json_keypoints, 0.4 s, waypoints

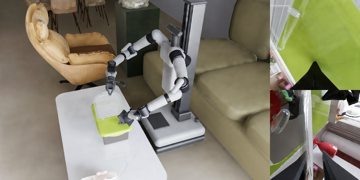R 516 60 262, 32 76 -57, 4 59 80, 23. L 513 262 158, 45 -47 -76, -51 56 -65, 0. Camera 870 1480 1294, -30 -77 -56, -93 36 0
{"right": {"points": [477.5, -30.7, 330.2, 515.3, 47.1, 244.3, 516.9, 72.7, 279.1]}, "left": {"points": [459.1, 319.3, 248.7, 508.0, 267.9, 151.3, 518.2, 256.8, 164.4]}}

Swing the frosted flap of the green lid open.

{"right": {"points": [473.9, 52.9, 402.8, 519.2, 103.8, 301.5, 520.5, 138.9, 329.7]}, "left": {"points": [458.2, 318.0, 246.6, 506.0, 267.1, 148.5, 516.4, 256.0, 161.4]}}
